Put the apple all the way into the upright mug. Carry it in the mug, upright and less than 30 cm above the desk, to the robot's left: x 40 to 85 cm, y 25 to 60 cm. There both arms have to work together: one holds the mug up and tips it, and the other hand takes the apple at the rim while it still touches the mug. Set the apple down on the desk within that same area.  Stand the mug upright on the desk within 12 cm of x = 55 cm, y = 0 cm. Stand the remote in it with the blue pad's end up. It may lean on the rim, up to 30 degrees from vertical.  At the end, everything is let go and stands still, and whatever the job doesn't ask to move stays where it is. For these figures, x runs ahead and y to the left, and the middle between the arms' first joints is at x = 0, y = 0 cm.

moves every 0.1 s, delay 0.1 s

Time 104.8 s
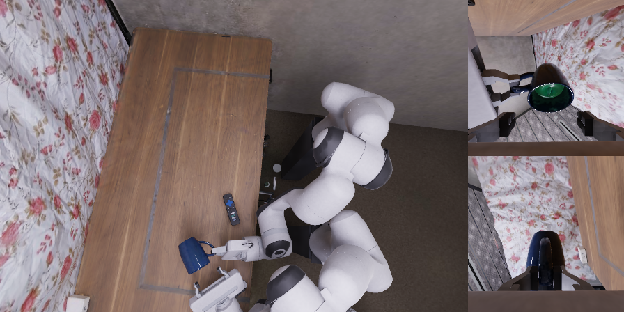C575 R480760230402480492482596477016e582684298 L477757211454455576417493445078e543679204

R504489498510497507490 L499503498509497498500
R504491498507497505490 L500501496506498499500
R504491498506497504490 L499500495505498499500
R504491498506497504490 L499499495505498499500
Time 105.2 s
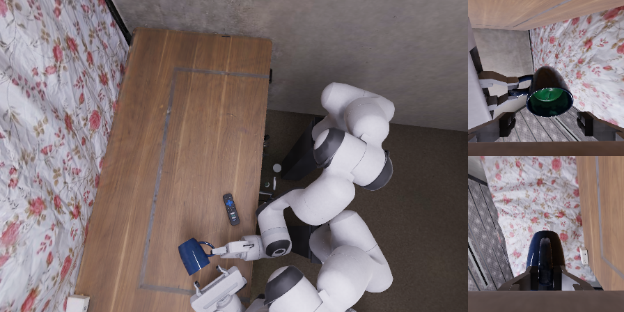C575 R480760229403477490479596482016e582684297 L476758211451451572418497443078e543680203

R504491499506497504490 L499499496505499499500
R504492500504498503490 L500500497504499499500
R503494501503499501490
R502495501
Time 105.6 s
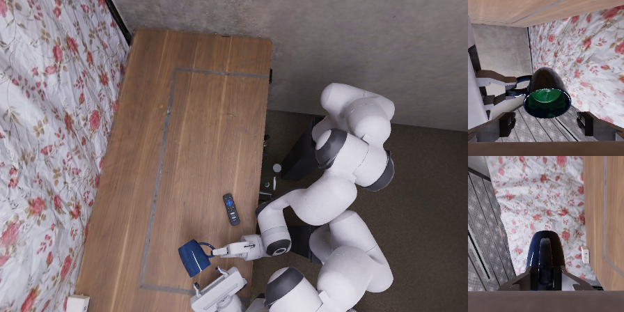C575 R481758229404474487476596486016e583684297 L476758210450449570419500442078e543681202

R501496501
R501496502
R500497502
hold
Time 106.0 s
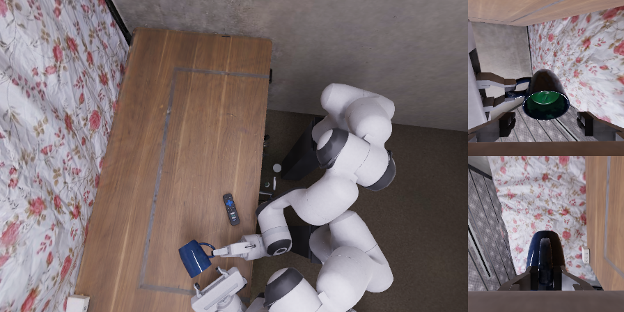C575 R481757229404474487475596487016e584684297 L476758210450448569419501441078e543681202

hold
hold
R499502499
R499502499
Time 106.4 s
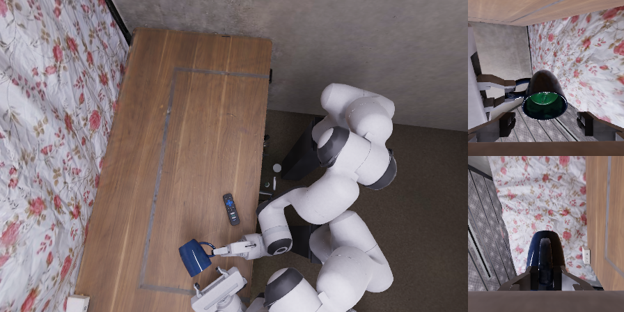C575 R481757229404474487475596487016e584683298 L476758210450448569419501441078e542681202

R499502499
hold
hold
hold
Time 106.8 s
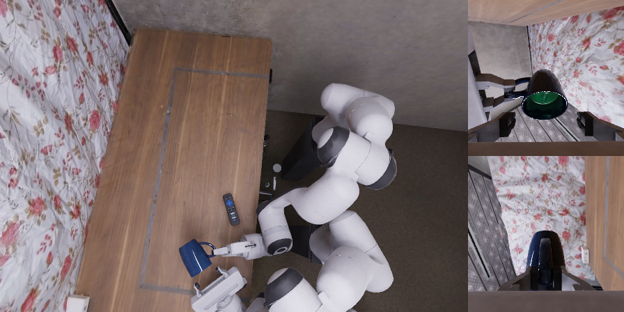C575 R481757229404475487476596487016e584683298 L476758210450448569419501441078e542681202

hold
R499499499503500503490 L499498502
R499498500506500505490 L498498503
R498496501511500509490 L497496505
R498495502514500512490 L495495507
R498495503517501514490 L495494509
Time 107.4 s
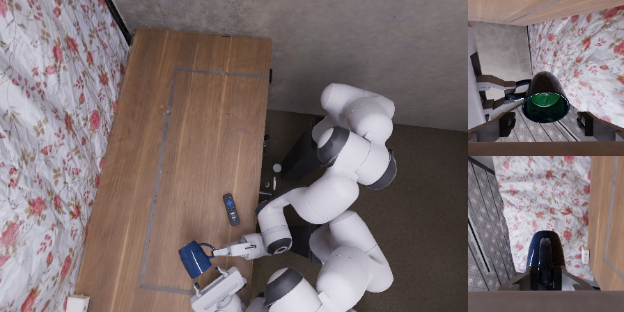C575 R481756229405472484473596494016e584683298 L476758210450448569419501441078e542681202

R500496503518501516490 L494493510
R502498501513500513490 L496494509
R503499500513500513490 L495494509
R503498499514499514490 L495494510
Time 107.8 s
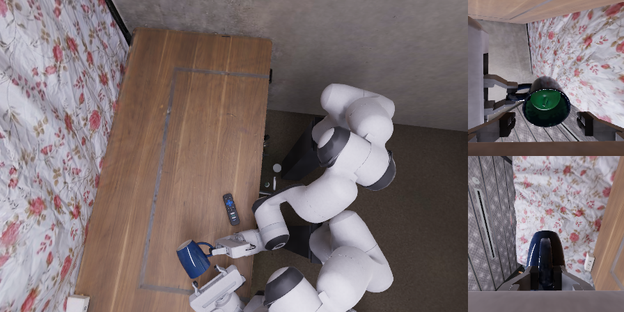C575 R480754230408465479463592509016e584683297 L475757212450447569419501442078e542681202

R503497499514499514490 L495494510
R503497499512500513490 L496495510
R503499499508500509490 L497496509497500499500
R504500498504500507490 L498497508497500498500
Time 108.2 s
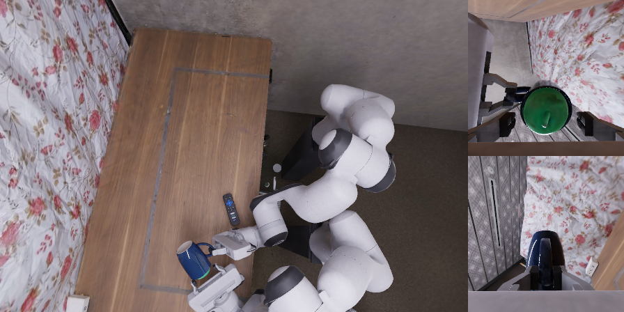C575 R480753230412460474454587521016e585684296 L474756213451446568419500442078e542680203

R504500498502499505490 L498498506497500498500
R504500498501499505490 L498499506497500498500
R503501498501499505490 L498499506497500498500
R503501498500500504490 L498499506497500498500
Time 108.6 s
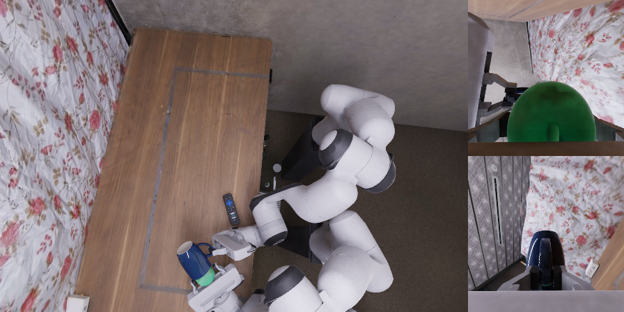C575 R480753230413459473453585523016e585685296 L474755213451446569419500442078e543680203

R503501498500500503490 L499498506498500498500
R503502497 L500498505
R502501497 L501499504
R502500497 L500500503
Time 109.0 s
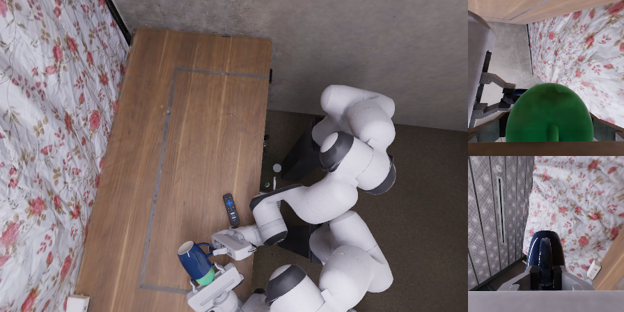C575 R480753230414457472450583524016e586686295 L473755214450448570418500442078e543679204

R501499497 L500501502
R501498498 L499502501
R500499499 L499502500
R498499502 L500501498
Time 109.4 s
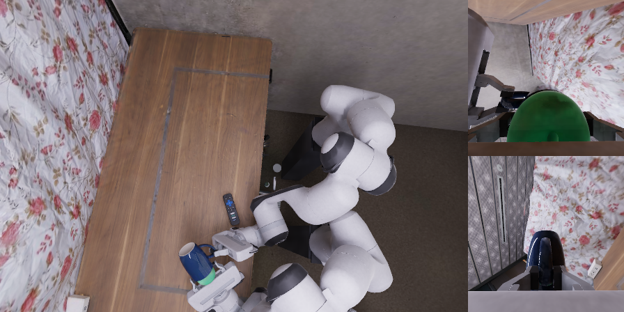C575 R481753229415456472449583523016e587686294 L473755215450449570418501442078e544678205

R496500503 L500501497
R496500503 L500501497
R496501504 L500501497
R497501504 L500501497
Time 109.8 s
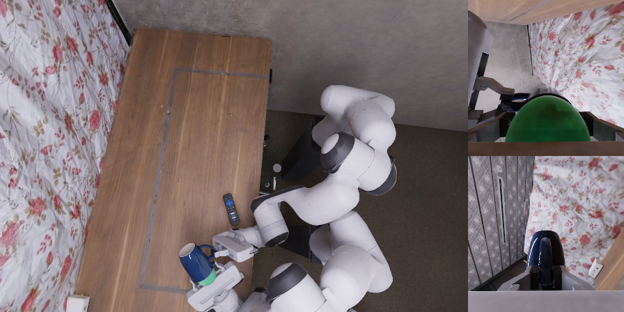C575 R481753229415456472449583523016e587686294 L473755215450449570418501442078e543678205

R497502503 L500501498
R497502503 L500501498
R497501502
R498501502
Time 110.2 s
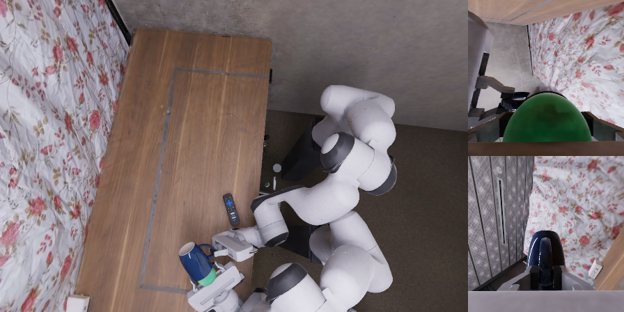C575 R481753230414456473450584523016e587686294 L473755215450449570419501442078e543678205

R499501501
hold
hold
hold
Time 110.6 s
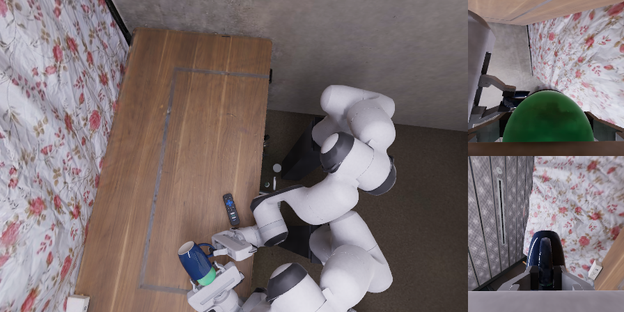C575 R481753230414456473450584523016e586686294 L473755215450449570419501442078e543678205

L500501499500500501495
L500501499500500501495
L500501499500500501493
L501501499500500501493
L501500499500500501493
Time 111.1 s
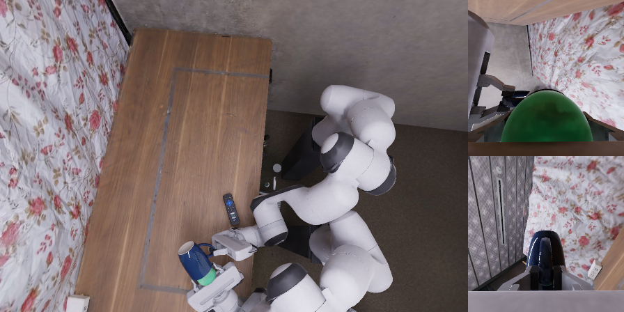C575 R481753230414456473450584523016e586686294 L473755215450449570419500442066e543678205

L501500500500500501493
L501499500500500501493
L501499500500500501493
L501499500500500500506
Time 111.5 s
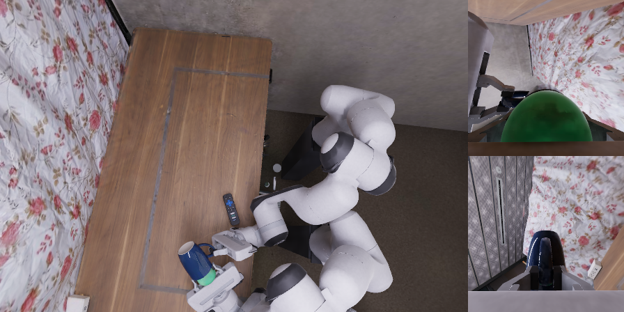C575 R481753230414456473450584523016e586686294 L473755215450449570419500442063e543679205

hold
hold
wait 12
R497497505 L508507491
R494494509 L515515482
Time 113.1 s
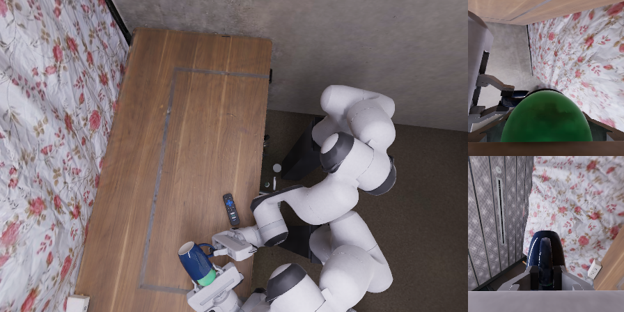C575 R481753230414456473450584523016e586686294 L473755214450449570419500442063e543679204

R492495518495500498490 L514519479493500497500
R491497524492500496490 L510521480487500494500
R494503533485500493490 L502519487481501492500
R497509539481501490490 L495516495478502491500
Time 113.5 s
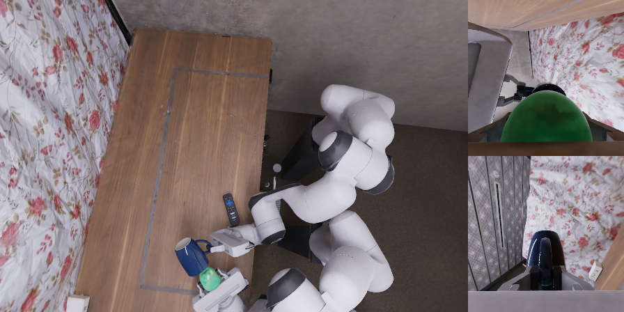C575 R477753234413456476452586518016e585686295 L478760209448455572419500442063e544679202

R501514543478503488490 L491511501475503490500
R504515543477504487490 L489507506473504489500
R505514542477504487490 L489505508472504488500
R506513541477504487490 L491504507472503488500
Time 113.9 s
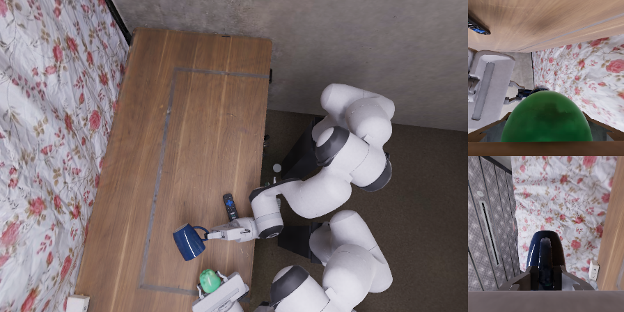C575 R475757244409462485461592499016e582684298 L476766208446477581417496444063e546675205

R505512541477504487490 L493505507473503487500
R505513541477504487490 L495506507474502486500
R506513540477504486490 L497507507474501485500
R507513540477504486490 L497507507474500485500
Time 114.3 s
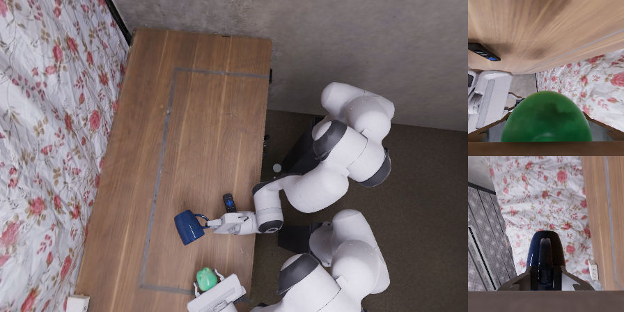C575 R474762255405470495472593478016e581681301 L473770209449507586414490449063e550669212

R508513539476503486490 L498506507474500486500
R508512539476504487490 L499506508475500486500
R509513539477504487490 L500506508475500486500
R510513538477504486490 L500507508475500486500
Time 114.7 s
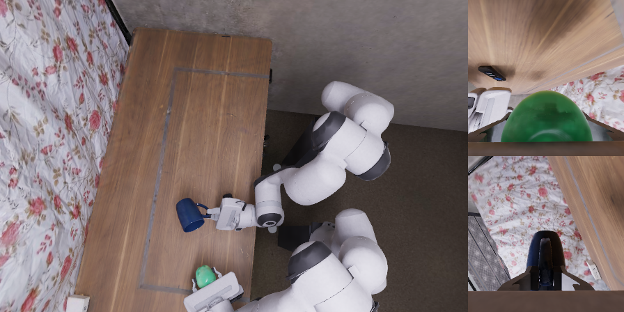C575 R474767266401483503484587454016e578677306 L472775211454539580412488455063e554663220

R511513537477504486490 L501508508475500487500
R512512537477504486490 L501508508475500487500
R513511537477504487490 L501509508475499487500
R513511536477504487490 L501509509475499487500
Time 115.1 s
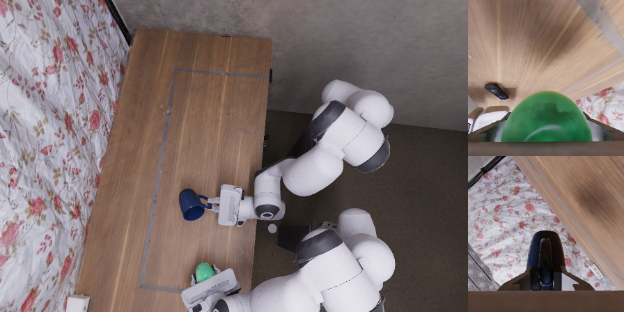C575 R474771274400496507492577437016e577673310 L471779212462562569409488460063e557660225

R514512535477504487490 L501509509475499487500
R515512534477504487490 L502509510475499488500
R515512533477503487490 L502509510475499488500
R515511532477502487490 L502510511475498489500
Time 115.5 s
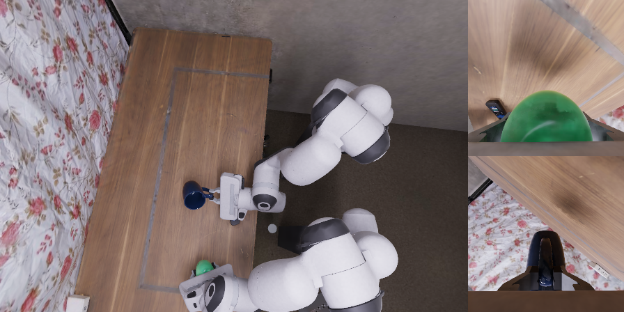C575 R476775284401510511498561421016e576669316 L471784214473582551407490465063e558659231

R515510531477501488490 L502511511475498489500
R516510530477500488490 L502512511475498490500
R517510529477500488490 L502514510475498489500
R517510528477501488490 L501516508474498490500
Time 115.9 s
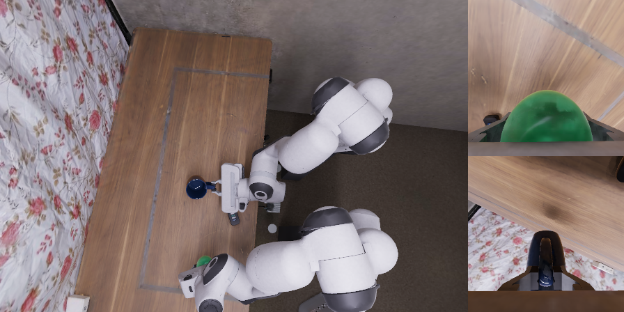C575 R477780292404525509501540408016e575666322 L472787218485595529405494470063e557659237

R518510528477501488490 L500520508474499490500
R518510527477501488490 L499522508473499490500
R519513525478500489490 L498527508473499491500
R518515523480500490490 L496528507475499492500
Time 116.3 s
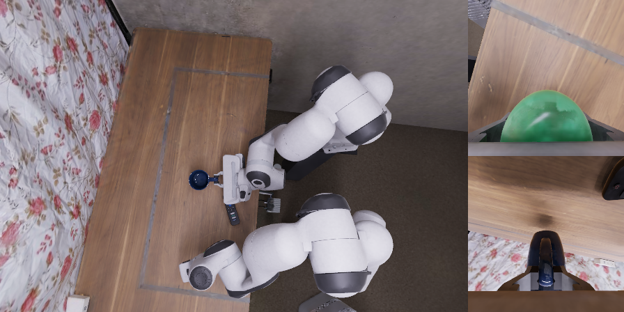C575 R480784300407538504503517401016e574663328 L474793221498600505404500473063e555662245

R516512516485500492490 L493522504481498496500
R514513509491500494490 L490520500486498499500
R512512503495499496490 L489517497491498501500
R510513500496498498490 L489515495493498502500
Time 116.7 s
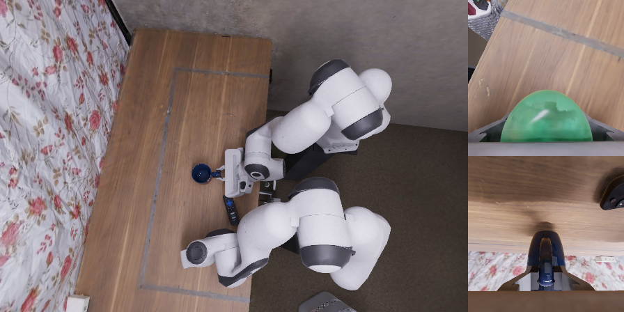C575 R482788306410544500501503400016e573663331 L476800224506599489403503474063e551667255

R509514500497498498490 L490512496495497502500
R507515501498499498490 L490510499496497502500
R506516502 L490509500497497503500
R505516502 L490509501497497503500
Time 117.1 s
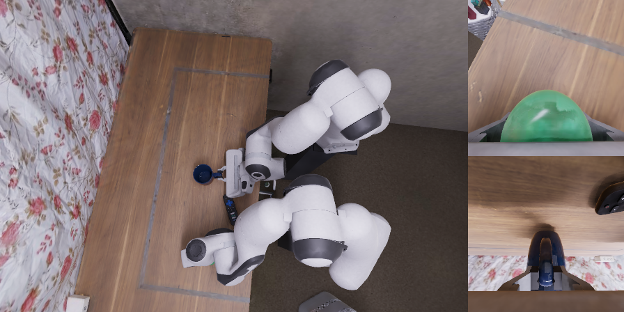C575 R483789306411545498502500400016e572663331 L476804223507599485403503475063e548670257

R504516501 L490510501498497504500
R503515500 L490510501498496504500
R502512500 L489508500498496504500
R502510499 L489505500499496504500
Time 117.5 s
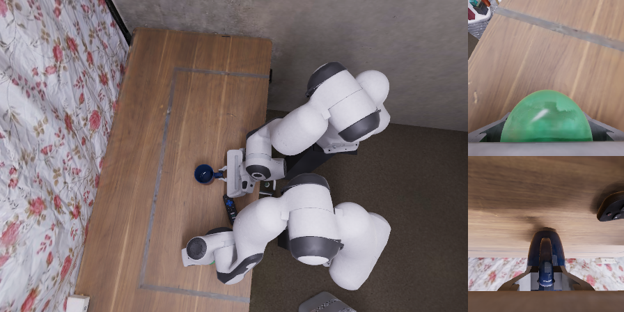C575 R484792306411546499501500400016e571664330 L476806223507598484403503475063e547671258

R501508499 L489503500499496504500
R501507499 L489502501499496504500
R501507499 L490501501499496504500
R501507499 L490501501499496504500
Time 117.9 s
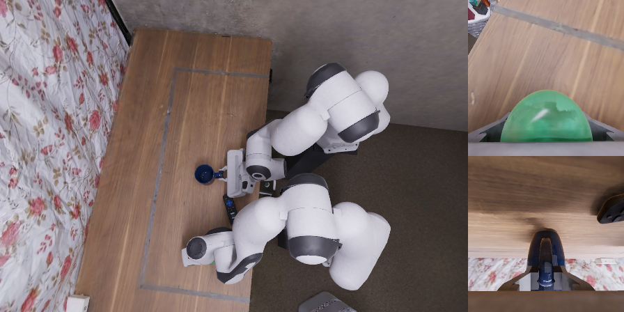C575 R484793306411546499501500400016e571664330 L475807223507598484403503475063e546672258

R501506500 L492502501499497503500
R500505500 L494502501
R501504500 L497502501
R501503500
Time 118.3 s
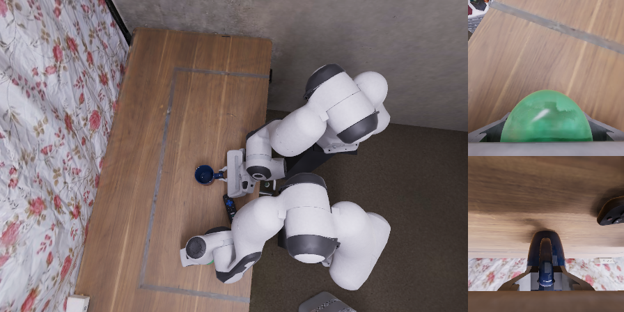C575 R484793306411545497503499400016e570665329 L473807223505598483404500473063e545673259

R501503500
R501503500
R501503500
R501503500
R501503500
R501503500
R501503500
R501503501
hold
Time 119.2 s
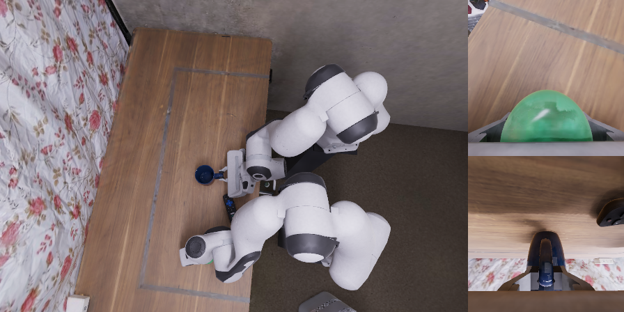C575 R484794306411546497503499400016e570665329 L473807223504598483404499472063e545673259

hold
L502500499
L502500499
R499500501500500500530 L502500499500499500516
R499500501500500500530 L502500498500499500516
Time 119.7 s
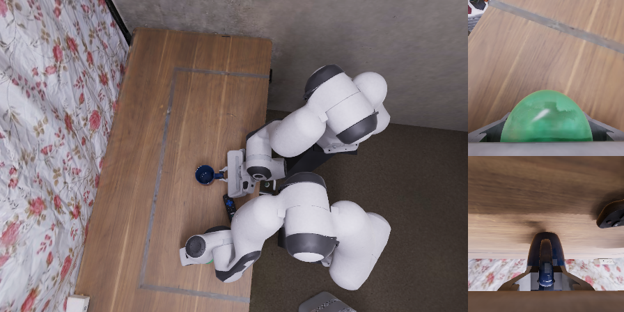C575 R485794306411546497503499400018e570665329 L473807223504598483404499472066e545673259

R499500500500500500525 L501500499500500500510
R499498499
R500496498
R500496498
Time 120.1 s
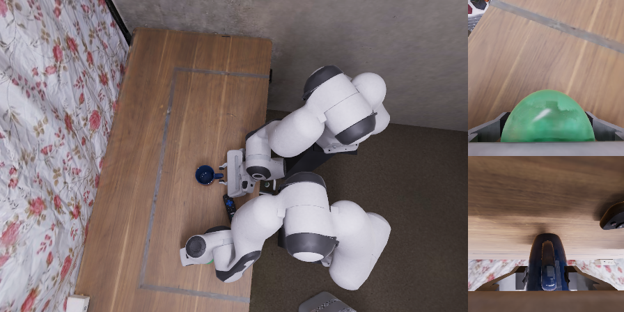C575 R484795306411546498502499400045e569666329 L473807223505598483404500472076e545673260

R501496498
R502497499
R502497499
R512492499 L500484502
R522487500 L499469505
R522486500 L499470506
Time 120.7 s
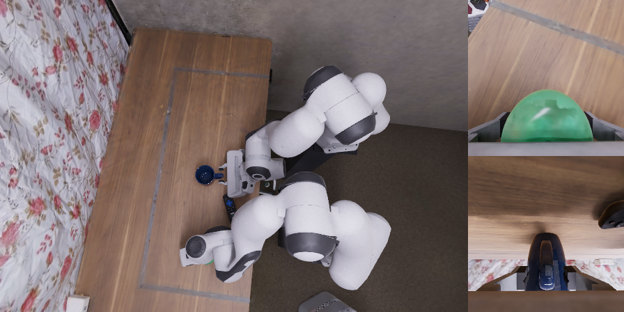C575 R485795305411546497503499400044e570665329 L472806222503598482404498472076e546673260

R528483506501500500534 L504464518
R531481511502501501534 L508461527503499498500
R532481514502502501521 L511461531503499498500
R528483519503503501500 L515470539504499498500
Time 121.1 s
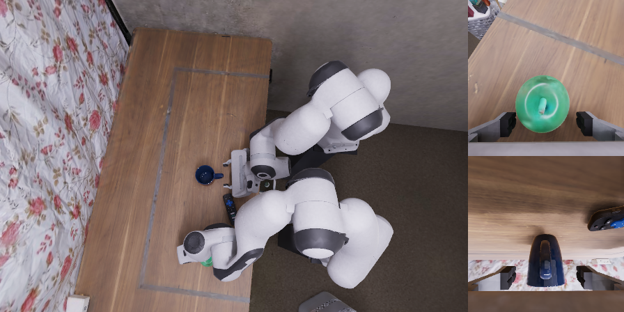C575 R490793306412547496504498400078e573663331 L471799226502598481404497472076e551670262

R522486523504503502500 L519480543504500498500
R517489526504504503500 L521489546504500498500
R512491523504504503500 L519493536503500497500
R510493525504504502500 L518495536503500498500
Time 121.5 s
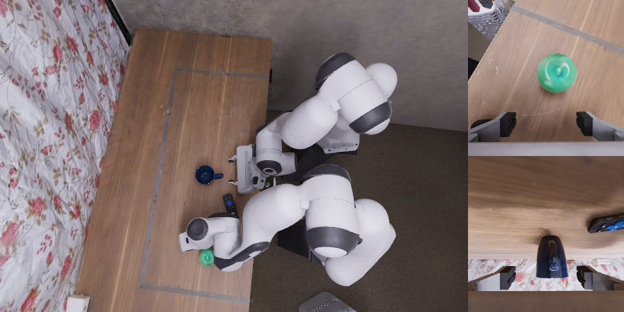C575 R495791311412548497503499400078e576659334 L475794241502599484404497472076e558665263

R510493527504504502500 L518495538503500498500
R510492530505504502500 L519495544503500498500
R509492526504504503500 L516494537503500499500
R510491528504504503500 L517494539504500499500
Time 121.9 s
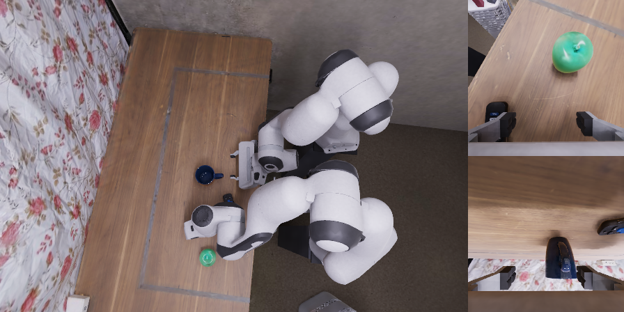C575 R497791316412548500500501400078e577659336 L478795250502599484404498471076e560664266

R510491529504504502500 L518494540504500499500
R511491532505504502500 L520494544504499499500
R510491528504503502500 L517494537504499500500
R510491529504502502500 L519494538504499500500
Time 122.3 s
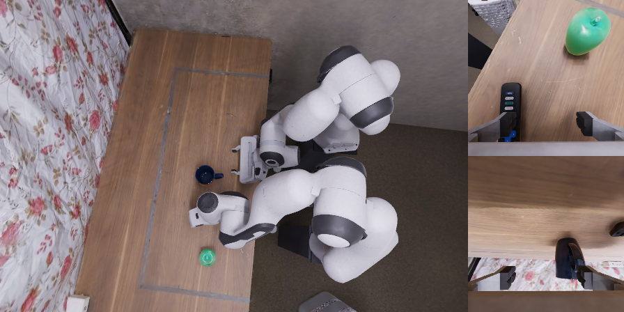C575 R498791323412548505496503400078e578657338 L483796263503599486404499471076e564664268

R510491529504502502500 L519495536504500500500
R510491529505502503500 L519495536504500500500
R510491527504502503500 L517495533504499500500
R509492521504502503500 L513494526504499500500
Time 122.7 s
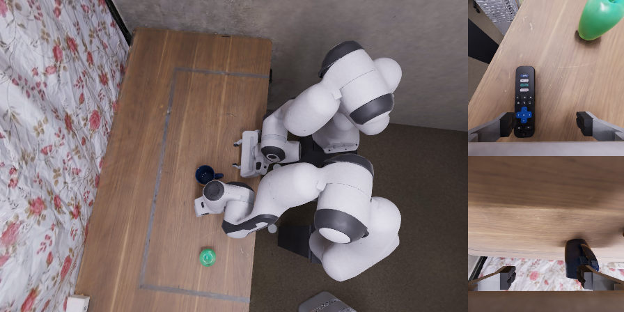C575 R500791329412548507495505400078e578657340 L487797272503599487404499471076e566663270

R509492519503502502500 L511493521504499500500
R508492517503501502500 L510493518504499500500
R507492516503501502500 L510493516505499500500
R506492516503501502500 L510493516505499500500
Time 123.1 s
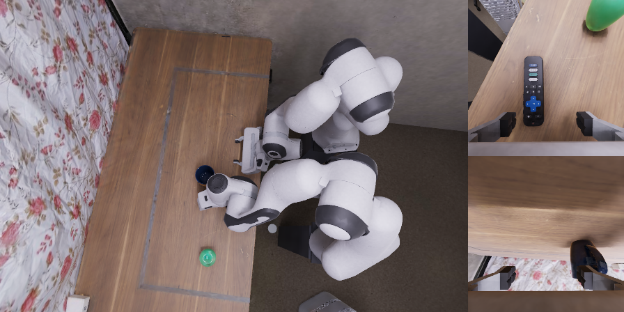C575 R501791333413548509493506400078e579656341 L489798278503599487404499471076e567663271

R506492515503501502500 L510493515504499500500
R506492514503501502500 L509493514504499500500
R507492514503501503500 L509493514504499500500
R507491513503501503500 L508493514504499500500
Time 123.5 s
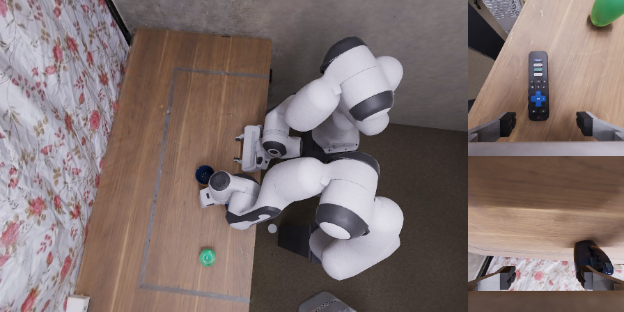C575 R501791335413548510492507401078e579656342 L491798280502599488404499471076e568663271

R506492511503500502500 L507492511504499500500
R506492509503500502500 L506492509504499500500
R505492508503500502500 L505492507503499500500
R505492508503500502500 L505492506503499500500
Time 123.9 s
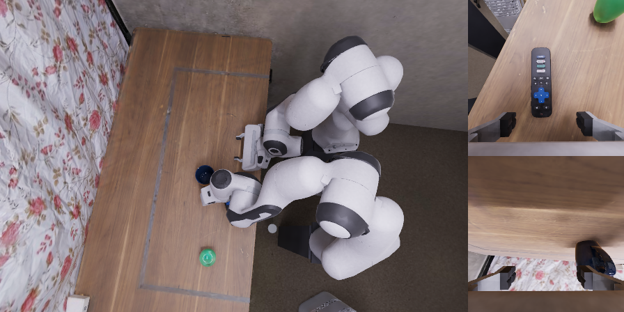C575 R502791336413547510492507401078e579656342 L491798282502599488404499471076e568663272

R505492508503500502500 L504492506503499500500
R504493507 L504492506503499500500
R503494505 L504492505503499500500
R502496502 L503494503
